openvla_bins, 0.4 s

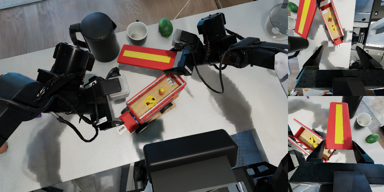R 89 -117 645, -70 1 72, 31 -90 31, 76. L -72 22 505, 49 11 86, 29 92 -27, 95. Camera 816, 0 -27 -96

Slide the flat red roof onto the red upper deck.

106 158 112 129 107 97 88 128 128 128 128 128 128 243
